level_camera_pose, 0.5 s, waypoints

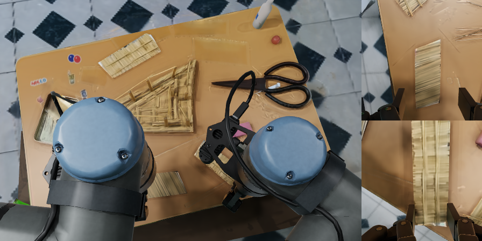R 120 687 81, 0 100 0, 63 0 78, 38. L -72 607 75, 0 100 0, -13 0 99, 58. Camera 722, 0 96 28, 100 0 0
R530672270500600500563500578038 L482652269500600500487500599058

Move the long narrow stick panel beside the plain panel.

R530676270500600500563500578030
